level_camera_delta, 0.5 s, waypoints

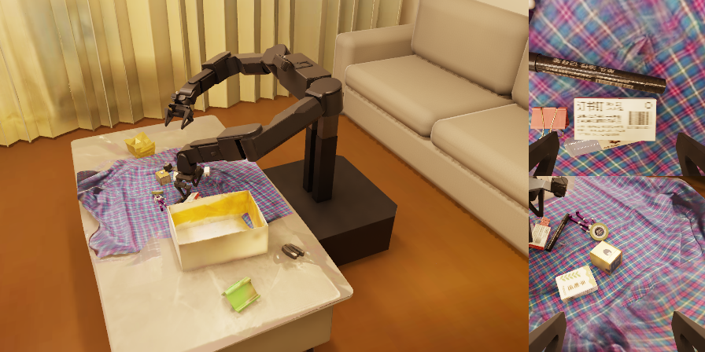R -393 1017 1881, -29 50 -81, -94 0 34, 76. L -296 1146 1576, -1 100 0, 33 0 94, 84. Base. Camera 1200, 0 56 83, 100 0 0

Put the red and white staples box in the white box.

R500500500500500500501 L495522504501500500502 B500500500
